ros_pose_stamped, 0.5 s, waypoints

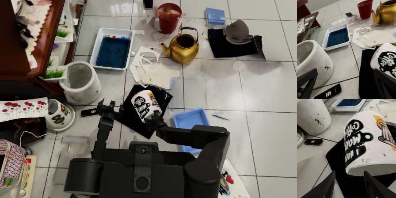R 406 -6 169, 66 54 -53, 45 -84 -30, 49. L 444 210 300, 93 -4 -36, -15 -95 -29, 99. Camera -50 -24 1438, 42 2 -91, 4 -100 0
right_pose: {position: {x: 0.4056, y: -0.0057, z: 0.1687}, orientation: {x: -0.862, y: -0.140, z: -0.422, w: 0.242}}
right_gripper: {position: 0.0491}
left_pose: {position: {x: 0.4440, y: 0.2099, z: 0.3003}, orientation: {x: -0.810, y: 0.147, z: -0.562, w: 0.076}}
left_gripper: {position: 0.0993}

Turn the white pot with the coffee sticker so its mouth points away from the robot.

right_pose: {position: {x: 0.4187, y: 0.0187, z: 0.0936}, orientation: {x: -0.864, y: -0.142, z: -0.416, w: 0.244}}
right_gripper: {position: 0.0463}
